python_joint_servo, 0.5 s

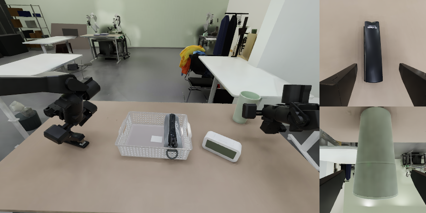R joints -3 107 62 18 0 179, 526 -436 127, 89 -5 -46, 5 100 -1, 86. L joints -18 122 101 -64 -25 -89, 433 344 85, 21 37 -90, 94 -32 9, 56. Camera 33 13 468, 83 -2 -56, -1 -100 1
right.servo_j([-0.051, 1.870, 1.079, 0.314, -0.001, 3.129])
right.gripper.move(0.086)
left.servo_j([-0.307, 2.123, 1.765, -1.114, -0.430, -1.547])
left.gripper.move(0.056)

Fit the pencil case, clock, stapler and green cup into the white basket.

right.servo_j([-0.051, 1.974, 1.173, 0.327, 0.000, 3.126])
left.servo_j([-0.301, 2.119, 1.703, -1.053, -0.430, -1.542])
